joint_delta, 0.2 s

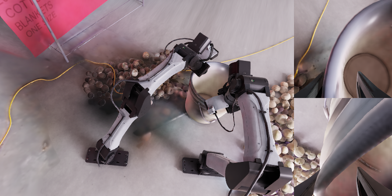R joints -3 70 75 -77 15 -118, 237 -284 234, 28 -27 -92, 90 41 15, 44. L joints -42 133 137 -54 9 6, 425 -188 224, 37 -56 -74, -80 -60 5, 43. Camera -124 42 848, 49 3 -87, 10 -100 2

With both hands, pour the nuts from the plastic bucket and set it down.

R493506489455525530515 L500500521505501501517
